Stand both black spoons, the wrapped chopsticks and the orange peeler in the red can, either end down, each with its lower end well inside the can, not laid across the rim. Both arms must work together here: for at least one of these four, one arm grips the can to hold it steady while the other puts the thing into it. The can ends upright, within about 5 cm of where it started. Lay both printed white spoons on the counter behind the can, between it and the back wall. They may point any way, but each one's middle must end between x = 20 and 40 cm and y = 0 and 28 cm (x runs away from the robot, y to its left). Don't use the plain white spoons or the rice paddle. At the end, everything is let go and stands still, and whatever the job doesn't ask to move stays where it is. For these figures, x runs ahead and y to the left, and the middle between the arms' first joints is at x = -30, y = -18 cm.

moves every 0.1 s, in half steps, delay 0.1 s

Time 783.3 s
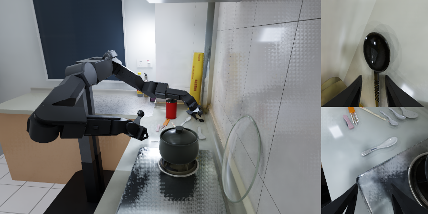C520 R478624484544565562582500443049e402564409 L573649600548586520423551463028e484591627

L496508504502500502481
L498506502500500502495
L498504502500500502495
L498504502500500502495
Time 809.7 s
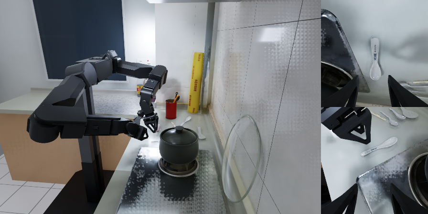C520 R478624484544565562582500443050e402564409 L492634515531593481520513597044e499553584

L510532499
L502532504
L502526502
L502522500
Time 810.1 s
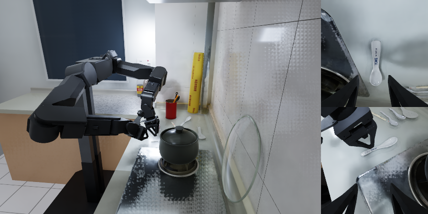C520 R478624484544565562582500443050e402564409 L494638513531593481519513597044e499555581

L502520500
L502522500
L502522500
L500516502
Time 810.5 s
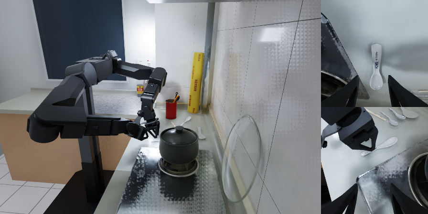C520 R478624484544565562582500443050e402564409 L494641513531593481520513597044e498557580

L500510502
L500506500
L500506500
L500506500
L500506500
L500504500
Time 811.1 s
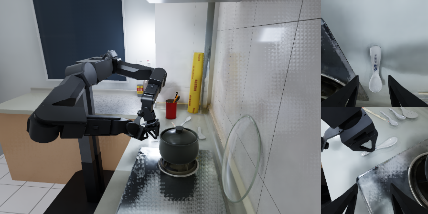C520 R478624484544565562582500443050e402564409 L494643513531593482519512597044e498557580

hold
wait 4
L500506500
L502512500
L500516502
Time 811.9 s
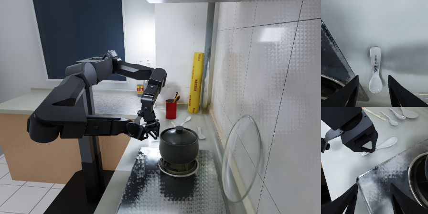C520 R478624484544565562582500443050e402564409 L494644513531593482520512597044e498558580

L500516502
L502514502
L502516502
L502514502e498520504
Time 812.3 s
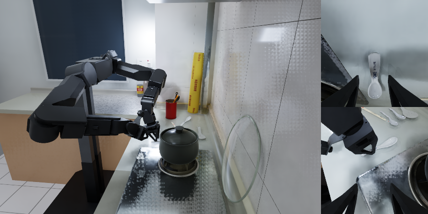C520 R478624484544565562582500443050e402564409 L495647513531593482520512597044e498560579

L500514500e496522504
L498516500
L508510497
L500500500500500500500
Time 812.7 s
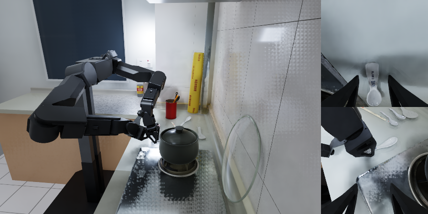C520 R478624484544565562582500443050e402564409 L494650513531594482521512597045e497563579

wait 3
L504506498
L506510497500496500500
L500500500500500500500
L500500500
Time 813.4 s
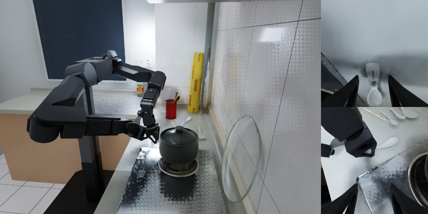C520 R478624484544565562582500443050e402564409 L494650513531594482521512597045e497563579

hold
L502498502
L502496504
L502494504
L502494504
L502498504
L502504504
L502504504500500500460
L502502504500500500460
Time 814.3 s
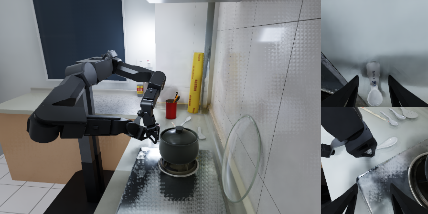C520 R478624484544565562582500443050e402564409 L494650513531594482521511597037e497563579

L502502502500500500471
L502500504500500498488
L502500504500498498488
L500500504500500500488
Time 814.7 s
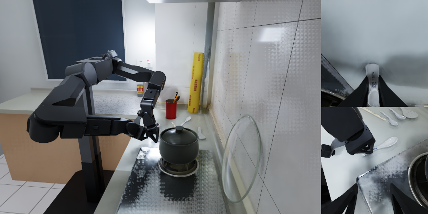C520 R478624484544565562582500443050e402564409 L494650513531593482521512597014e497563579

L496460504
L495420507
L526400515496488500490
L568398535496474496490
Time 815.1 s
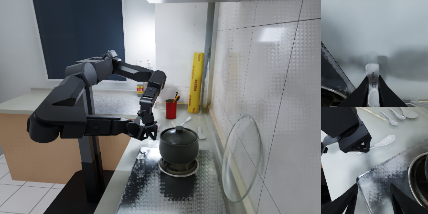C520 R478624484544565562582500443050e402564409 L492644514528595485519510598014e498561581

L584434556498470496490
L576458553498474496490
L571468549500476496490
L558472532498482496490e505456526
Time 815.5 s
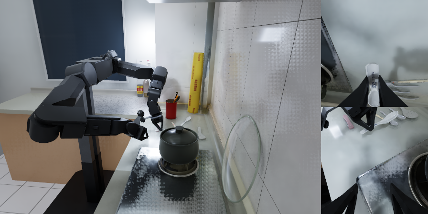C520 R478624484544565562582500443050e402564409 L502635523530595489503511599014e500555591

L562470538499480494490e505450526
L572472553503478494490
L579478562502472496490
L561480548502478496490
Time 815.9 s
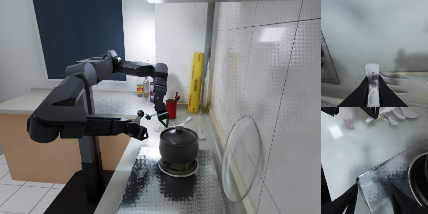C520 R478624484544565562582500443050e402564409 L511632530531595493490511599014e500550596

L558476540499480494490
L561476544500478496490
L577474560500472496490e500468536
L565474546499478494490e498466524
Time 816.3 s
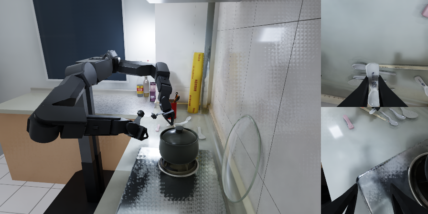C520 R478624484544565562582500443050e402564409 L519632538531595498476510597014e500549601

L563474548501480492490
L560482552502478496490
L571484567502472496490
L558482552501478494490
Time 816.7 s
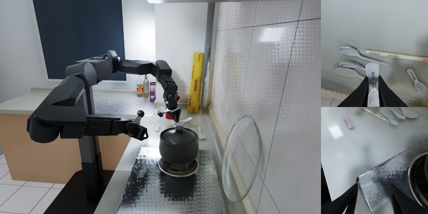C520 R478624484544565562582500443050e402564409 L529631546532595502464510593014e500547605

L553480551501478494490
L558480554500476496490
L571480567499472494490
L560478554501478494490
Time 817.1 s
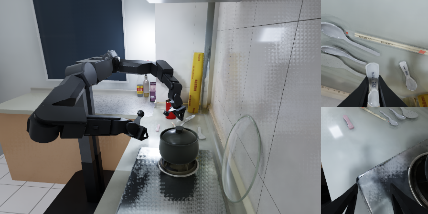C520 R478624484544565562582500443050e402564409 L536632555531595507452509587014e500547608

L555480551501478494490
L558482554499476494490
L565484568499470494490
L552484555501478494490
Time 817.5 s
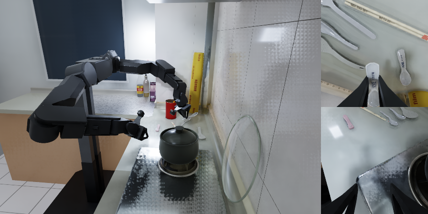C520 R478624484544565562582500443050e402564409 L545632563531594512440510579014e500547610

L548492551500478496490
L550498555500474496490
L557500567501468494490
L551514565502468496490
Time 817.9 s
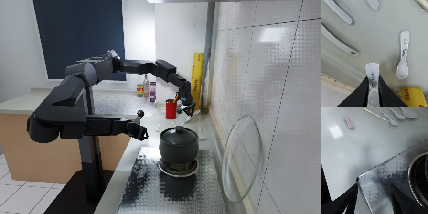C520 R478624484544565562582500443050e402564409 L554631573531594517429511569014e499547611

L542530560500470498490
L538534556500472498490
L523538530502484498490
L513540511502492498490
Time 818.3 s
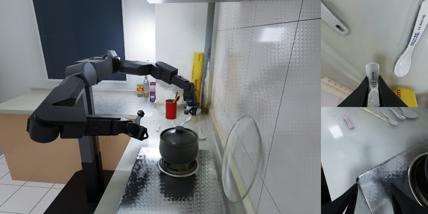C520 R478624484544565562582500443050e402564409 L562637584529593522417513554014e500551610

L502540500
L502534500502496500490
L504518504
L504512504
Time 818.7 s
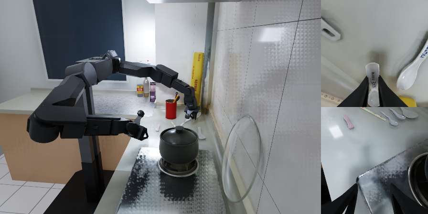C520 R478624484544565562582500443050e402564409 L563644585528593523415513551014e500555606

L504512502
L502514500
L500516498
L500514498
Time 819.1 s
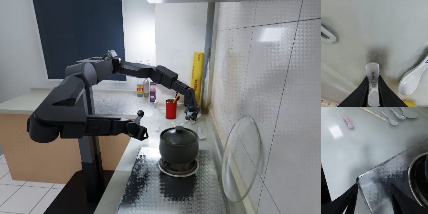C520 R478624484544565562582500443050e402564409 L563647585528593523415513551014e500557604

L502514500
L502510498
hold
hold
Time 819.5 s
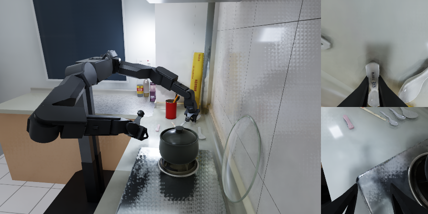C520 R478624484544565562582500443050e402564409 L563650585528593523415513551014e499559603

hold
L502498500
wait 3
L502498498500500500518
L502498498500500500518
L502498500500500500514
hold
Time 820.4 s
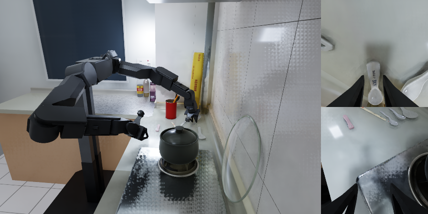C520 R478624484544565562582500443050e402564409 L563650585528593523415513551029e500559603

L500498504
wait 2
L496458498
L491418495
L478406462484488500500
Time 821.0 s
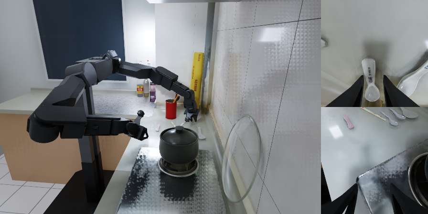C520 R478624484544565562582500443050e402564409 L561647586526593527414510550030e499558604

L470412443476474498500
L455448436476476502500
L450470441478476504500
L456492460484486506500
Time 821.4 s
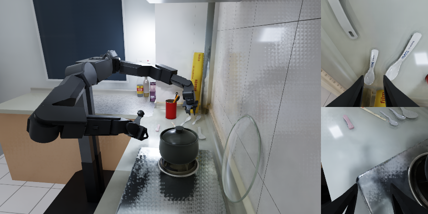C520 R478624484544565562582500443050e402564409 L556631576522596519406516530030e499554615

L454500465488486505500
L449490455485474508500
L458492460486486505500
L454496459487486507500
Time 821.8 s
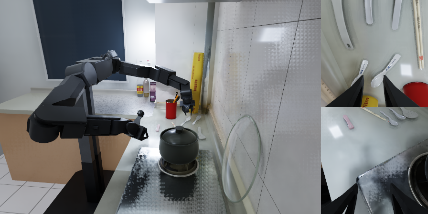C520 R478624484544565562582500443050e402564409 L548630567516598514402514513030e497557618

L447498455487474509500
L456500462489484507500
L451506457487484509500e500494502
L447506453485472512500e502492498
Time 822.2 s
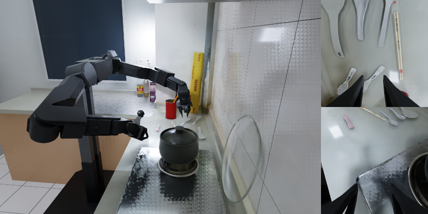C520 R478624484544565562582500443050e402564409 L540630559509599508401509494030e497560619

L463500476496490504500
L469506471492490505500
L471522471490482505500
L460530464489486509500e503504488
